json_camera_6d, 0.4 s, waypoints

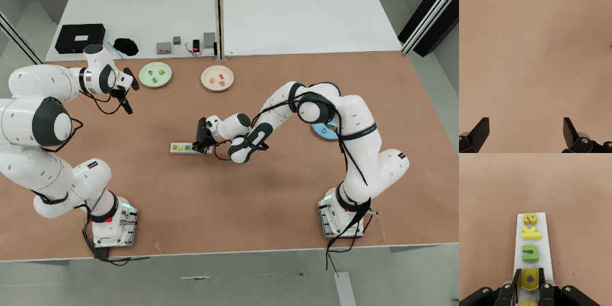R -179 -34 1318, -70 30 64, 5 -88 46, 25. L -505 -225 1247, 0 45 89, 55 75 -38, 89. Camera 1197, 0 -45 -89
{"right": {"position": [-0.179, -0.034, 1.318], "rotation": [-0.709, -0.358, -0.608, 0.048, -0.885, 0.464], "gripper": 0.025}, "left": {"position": [-0.505, -0.225, 1.247], "rotation": [0.838, -0.486, 0.247, 0.546, 0.748, -0.378], "gripper": 0.089}}

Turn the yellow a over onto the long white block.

{"right": {"position": [-0.177, -0.034, 1.318], "rotation": [-0.706, -0.352, -0.615, 0.045, -0.889, 0.456], "gripper": 0.000}, "left": {"position": [-0.505, -0.225, 1.247], "rotation": [0.838, -0.487, 0.247, 0.546, 0.747, -0.379], "gripper": 0.089}}
